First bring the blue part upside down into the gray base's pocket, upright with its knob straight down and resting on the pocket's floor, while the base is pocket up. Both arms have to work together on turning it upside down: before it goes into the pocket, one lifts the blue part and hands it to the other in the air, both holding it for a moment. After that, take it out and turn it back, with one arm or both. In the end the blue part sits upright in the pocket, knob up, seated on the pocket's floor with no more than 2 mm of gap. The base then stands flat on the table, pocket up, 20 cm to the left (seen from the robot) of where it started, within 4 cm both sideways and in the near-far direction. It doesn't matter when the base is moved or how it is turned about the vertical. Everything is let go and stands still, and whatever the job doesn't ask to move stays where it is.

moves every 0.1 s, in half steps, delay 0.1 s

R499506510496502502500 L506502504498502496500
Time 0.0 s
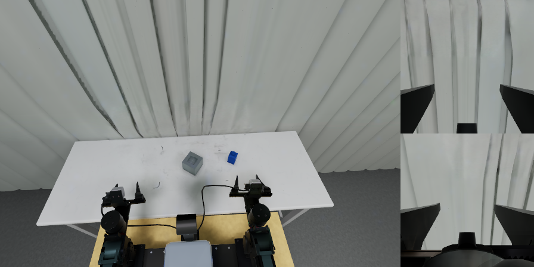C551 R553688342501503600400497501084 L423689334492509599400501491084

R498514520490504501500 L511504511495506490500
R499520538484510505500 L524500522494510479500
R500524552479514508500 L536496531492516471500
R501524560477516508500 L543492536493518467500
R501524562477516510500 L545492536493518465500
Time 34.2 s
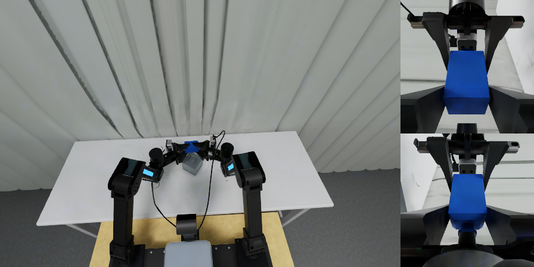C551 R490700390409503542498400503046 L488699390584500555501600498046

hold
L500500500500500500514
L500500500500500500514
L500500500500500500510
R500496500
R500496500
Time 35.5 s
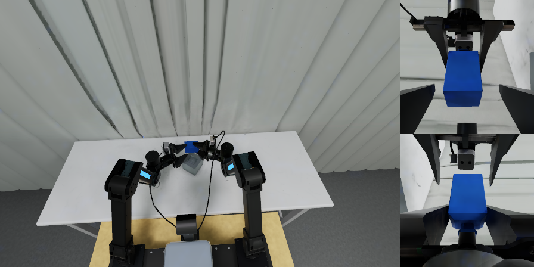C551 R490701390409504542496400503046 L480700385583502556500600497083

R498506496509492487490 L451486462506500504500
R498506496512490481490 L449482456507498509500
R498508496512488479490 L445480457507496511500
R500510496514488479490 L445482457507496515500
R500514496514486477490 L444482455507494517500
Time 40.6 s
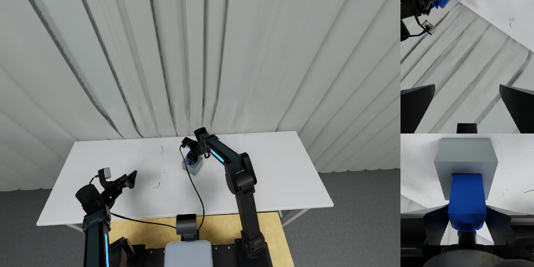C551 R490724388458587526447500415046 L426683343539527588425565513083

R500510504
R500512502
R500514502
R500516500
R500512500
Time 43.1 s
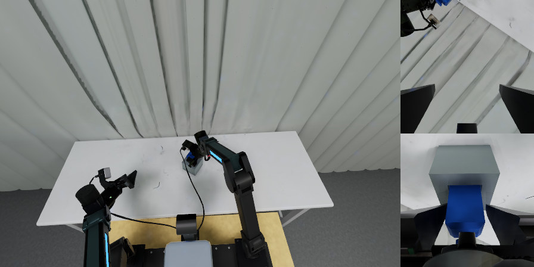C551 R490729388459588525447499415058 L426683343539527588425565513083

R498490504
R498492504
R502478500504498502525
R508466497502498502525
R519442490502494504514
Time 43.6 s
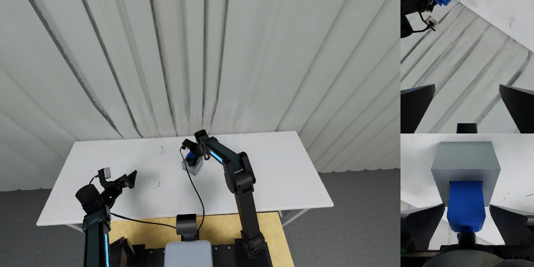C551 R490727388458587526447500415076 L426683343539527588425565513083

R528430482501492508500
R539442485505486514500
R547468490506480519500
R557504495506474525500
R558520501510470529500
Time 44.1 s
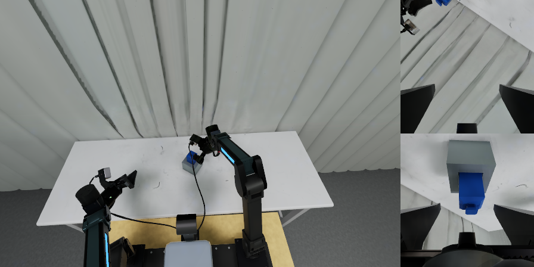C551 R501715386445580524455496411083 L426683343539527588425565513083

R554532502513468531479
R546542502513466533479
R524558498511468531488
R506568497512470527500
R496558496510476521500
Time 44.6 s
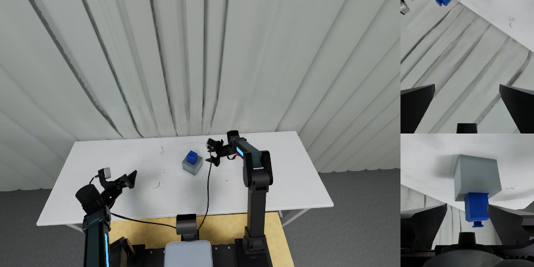C551 R511727388424563516475495403062 L426683343539527588425565513083

R494552496508482519500
R492544497507484517500
R492544495505488514500
R493536493503490512500
R494528496503490510500
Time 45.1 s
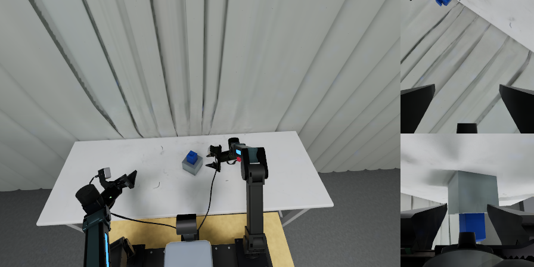C551 R510738387416553511485497401062 L426683343539527588425565513083

R495520494503492508500
R497518492501494508500
R497518494499494508500
R497520494500494506500
R497518492500496506500
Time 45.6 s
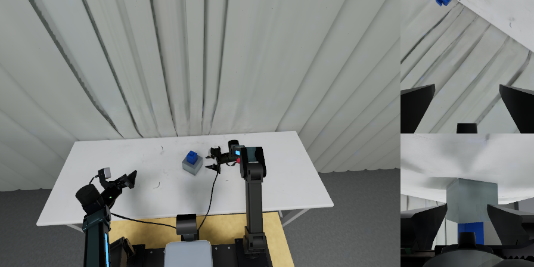C551 R510742388414550509489499401062 L426683343539527588425565513083

R495518492499496508500
R497516492498496506500
R497510492
R499504492
R499502492
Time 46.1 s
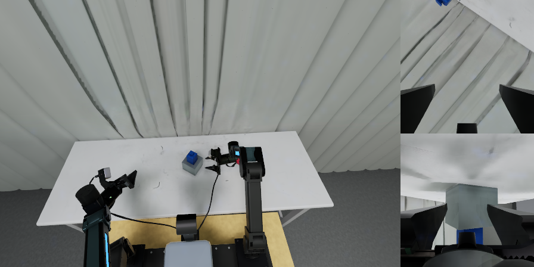C551 R510744388413548508491500400062 L426683343539527588425565513083

R499502492
R497504492
R499504494
R498502496
hold
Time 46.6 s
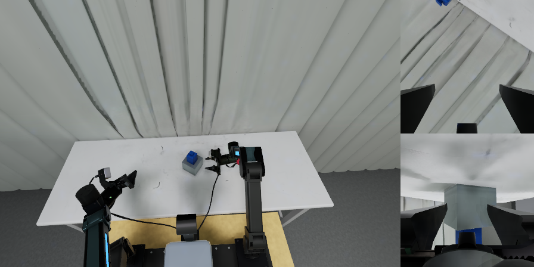C551 R509744387412547507491499400062 L426683343539527588425565513083

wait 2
R490508499
R478514500
R464518503
R455518506
R451512510500498500500
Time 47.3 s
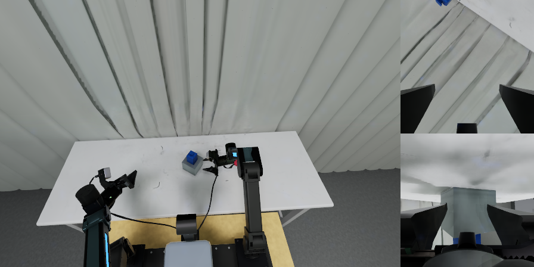C551 R505747387412546506492498400062 L426683343539527588425565513083

R451506510500496498500
R441502511500490498500
R429504508500486498500
R446504502498488498500
R446504500498488498500
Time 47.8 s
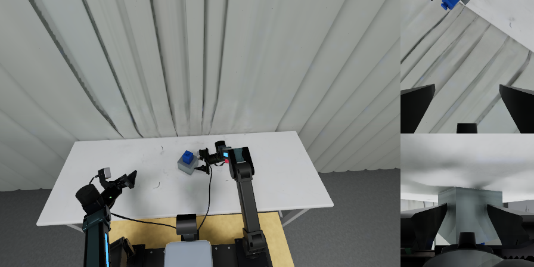C551 R490748389411546499501499400062 L426683343539527588425565513083

R438504503498488498500
R446504502500490498500
R438502493500492498500
R434504495498494498500
R444504497
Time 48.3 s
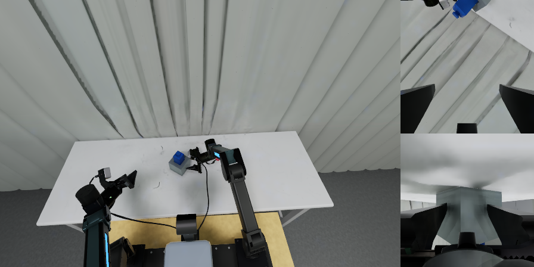C551 R478748389412546492509499400062 L426683343539527588425565513083

R440504495
R436504497
R444504499
R446504498
R456504500
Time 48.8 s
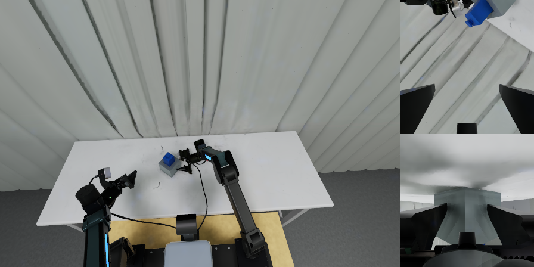C551 R463748386412546489511498401062 L426683343539527588425565513083

R460504503
R464504503
R470504504
R476504504
R480504504
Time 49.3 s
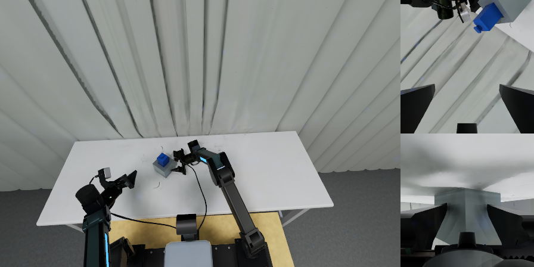C551 R456748386412546489511497401062 L426683343539527588425565513083

R480502502
R480504502
R480504502
R484504503
R490502505
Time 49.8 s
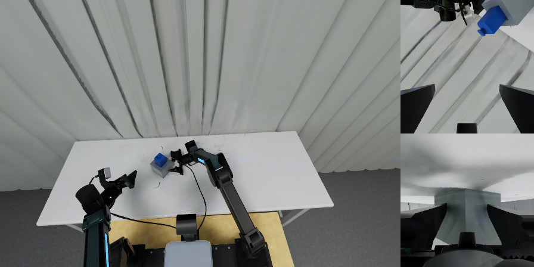C551 R453748386412546490511498401062 L426683343539527588425565513083

R494504505
R496502504
R496502504
R496504504
R496502504
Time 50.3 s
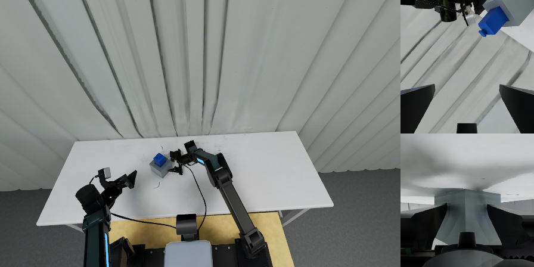C551 R452749386412547490510497401062 L426683343539527588425565513083

R498502504
hold
R514492505
R526482506
R544462506
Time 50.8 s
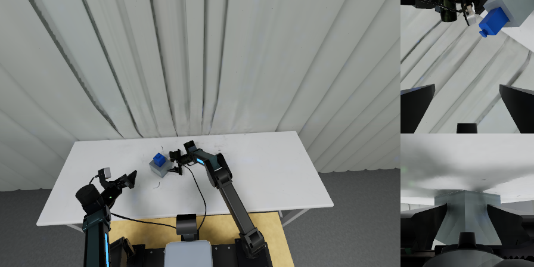C551 R453749385413548490510497401062 L426683343539527588425565513083

R555440509
R546422506
R530416500
R515428493
R509440493
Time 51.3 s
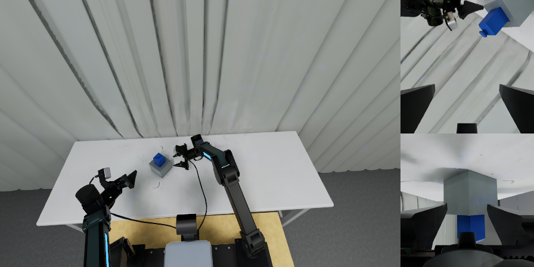C551 R462735388413548492508498400062 L426683343539527588425565513083

R504464494
R502478496
R502486496
R502486496
R502486496
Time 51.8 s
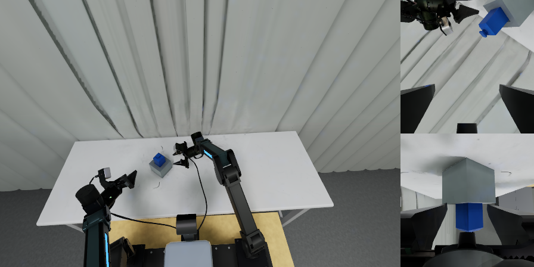C551 R463732388413549491509498400062 L426683343539527588425565513083

R502486498
R500488498
R500492498
R500496500
hold
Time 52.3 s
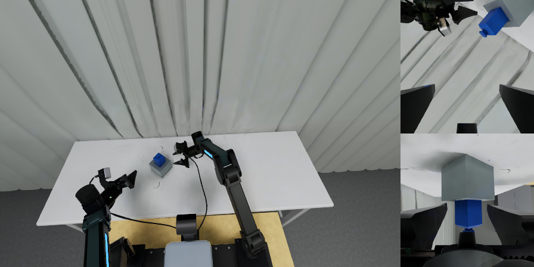C551 R463730387412547491510498400062 L426683343539527588425565513083

hold
hold
hold
hold
hold
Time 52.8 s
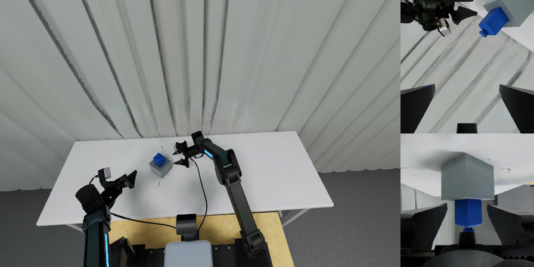C551 R463730387412547491510498400062 L426683343539527588425565513083

hold
hold
hold
hold
hold
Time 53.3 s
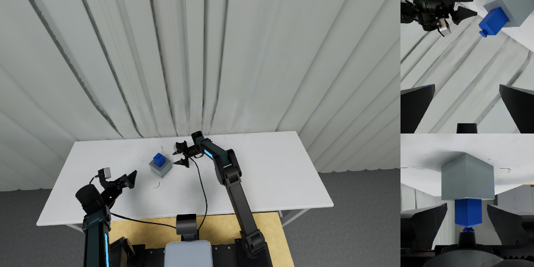C551 R463730387412547491510498400062 L426683343539527588425565513083

hold
hold
hold
hold
hold
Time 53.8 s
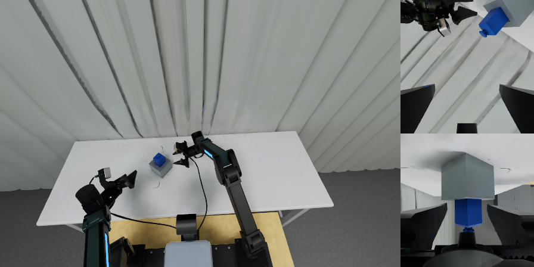C551 R463730387412547491510498400062 L426683343539527588425565513083

done
